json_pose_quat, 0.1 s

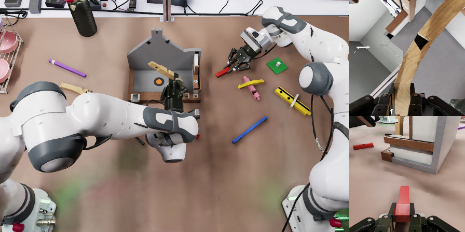R 631 -284 19, -43 75 -50, 87 50 0, 24. L 470 -17 183, 100 -1 0, 1 71 -71, 25. Camera -188 0 1147, 45 -2 -89, -1 -100 1
{"right": {"position": [0.631, -0.284, 0.019], "rotation": [0.433, -0.432, -0.750, -0.251], "gripper": 0.024}, "left": {"position": [0.470, -0.017, 0.183], "rotation": [0.653, -0.267, 0.654, -0.273], "gripper": 0.025}}

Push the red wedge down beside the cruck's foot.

{"right": {"position": [0.631, -0.284, 0.027], "gripper": 0.000}, "left": {"rotation": [0.653, -0.267, 0.654, -0.272], "gripper": 0.000}}
